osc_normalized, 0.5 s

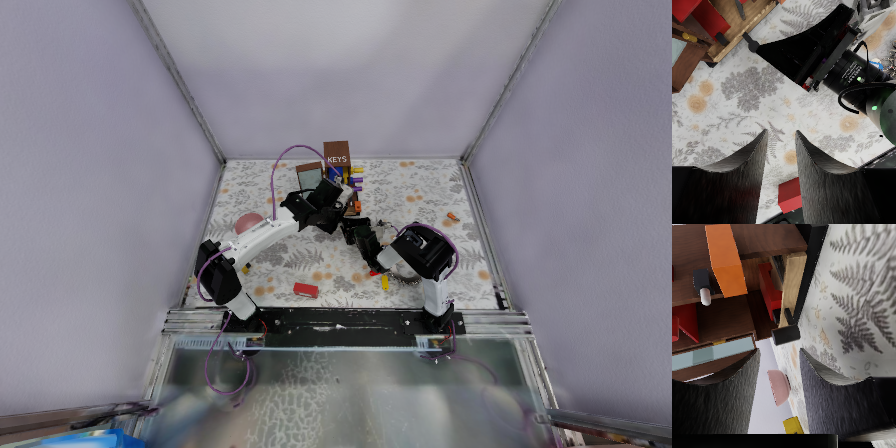R 366 -8 55, 90 29 -32, -30 -10 -95, 43. L 287 32 176, 47 -35 -81, -59 -80 0, 28. Camera -173 -1 957, 51 2 -86, 1 -100 -2

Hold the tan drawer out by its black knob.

[0.061, 0.012, 0.010, 0.010, -0.017, 0.001, 0.02, 0.004, 0.003, -0.001, 0.004, -0.007, 0.005, 0.37]
